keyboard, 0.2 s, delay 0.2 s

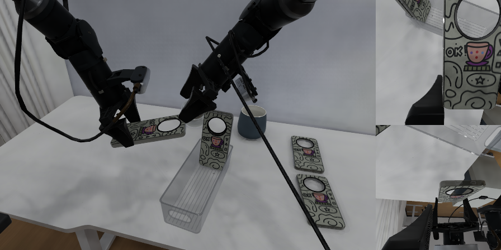R -2 261 493, -62 79 1, -2 0 -100, 98. L -125 326 493, 38 93 0, -1 0 -100, 80. Camera 516, 0 54 84, 100 0 0

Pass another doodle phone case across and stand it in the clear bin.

R> a12 f19 w1 e1 L> x11
